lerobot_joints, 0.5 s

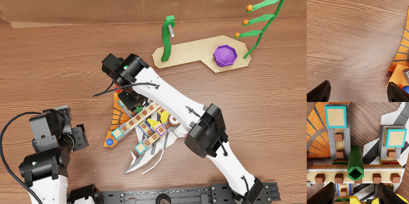R joints 48 140 138 -90 1 10, 328 88 123, 3 -1 -100, 60 -80 3, 47. L joints 13 49 45 -57 1 2, 213 296 174, 46 10 -88, 18 -98 -1, 61. Camera 44 46 888, 34 -2 -94, -6 -100 0
{"right_j1.pos": 48.1, "right_j2.pos": 140.2, "right_j3.pos": 138.2, "right_j4.pos": -90.0, "right_j5.pos": 0.7, "right_j6.pos": 10.2, "right_grip.pos": 49, "left_j1.pos": 13.4, "left_j2.pos": 49.2, "left_j3.pos": 44.6, "left_j4.pos": -56.5, "left_j5.pos": 0.6, "left_j6.pos": 1.9, "left_grip.pos": 65}

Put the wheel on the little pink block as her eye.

{"right_j1.pos": 47.8, "right_j2.pos": 141.5, "right_j3.pos": 137.4, "right_j4.pos": -89.6, "right_j5.pos": -0.1, "right_j6.pos": 10.0, "right_grip.pos": 48, "left_j1.pos": 13.7, "left_j2.pos": 48.1, "left_j3.pos": 44.2, "left_j4.pos": -55.9, "left_j5.pos": 1.8, "left_j6.pos": 2.2, "left_grip.pos": 64}
